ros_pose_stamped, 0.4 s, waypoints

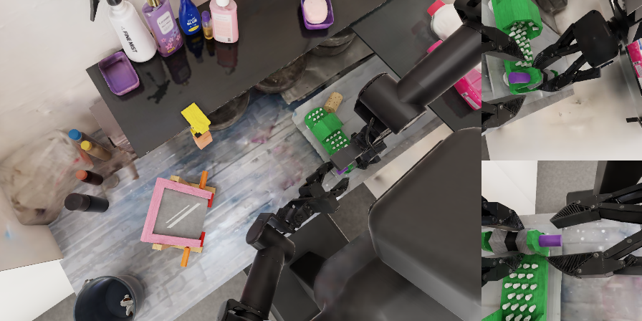R 141 -273 65, -17 -8 -98, 98 -1 -17, 34. L 141 -204 65, 8 -95 -30, -97 0 -26, 57. Camera 188 155 950, 18 -12 -98, -56 -83 0
right_pose: {position: {x: 0.1410, y: -0.2729, z: 0.0652}, orientation: {x: -0.706, y: -0.702, z: 0.090, w: 0.033}}
right_gripper: {position: 0.0341}
left_pose: {position: {x: 0.1409, y: -0.2042, z: 0.0652}, orientation: {x: 0.513, y: -0.621, z: 0.488, w: 0.336}}
left_gripper: {position: 0.0569}

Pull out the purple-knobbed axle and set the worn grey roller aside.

right_pose: {position: {x: 0.1411, y: -0.2728, z: 0.0651}, orientation: {x: -0.706, y: -0.702, z: 0.090, w: 0.033}}
right_gripper: {position: 0.0000}
left_pose: {position: {x: 0.1413, y: -0.2042, z: 0.0651}, orientation: {x: 0.513, y: -0.622, z: 0.487, w: 0.335}}
left_gripper: {position: 0.0000}
